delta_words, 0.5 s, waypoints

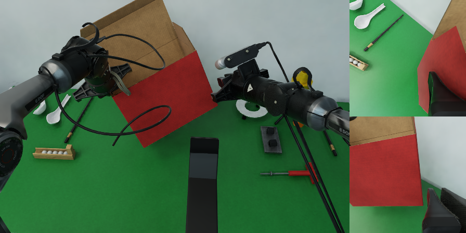R 125 495 625, -37 44 82, 87 -15 47, 14. L -166 528 629, 1 83 56, 86 -29 42, 3. Camera 752, 0 70 71, 100 0 0

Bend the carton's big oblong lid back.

R left 55 up 27 near 25 tipaway 10 ccw 4 tipleft 16 close 14 L left 13 down 1 away 34 tipaway 10 cw 11 tipleft 19 close 3
